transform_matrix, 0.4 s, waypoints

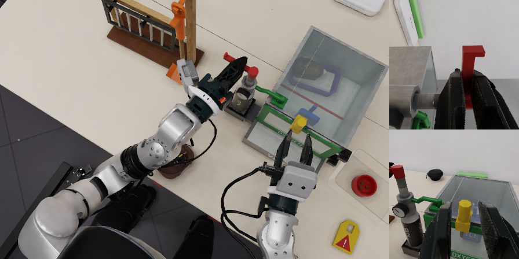R 356 -121 227, 97 26 -1, 26 -97 4, 27. L 428 33 228, 98 -18 0, 0 1 100, 8. Camera 145 -36 849, 20 12 -97, 52 -85 0
right matrix: 0.001 0.256 0.967 0.356 0.046 -0.966 0.256 -0.121 0.999 0.044 -0.013 0.227; gripper: 0.027
left matrix: 0.181 -0.001 0.983 0.428 0.983 0.010 -0.181 0.033 -0.009 1.000 0.003 0.228; gripper: 0.008

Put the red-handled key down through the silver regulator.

right matrix: -0.002 0.256 0.967 0.356 0.046 -0.966 0.256 -0.121 0.999 0.045 -0.010 0.227; gripper: 0.028
left matrix: 0.179 0.005 0.984 0.429 0.984 0.004 -0.179 0.033 -0.005 1.000 -0.004 0.215; gripper: 0.000
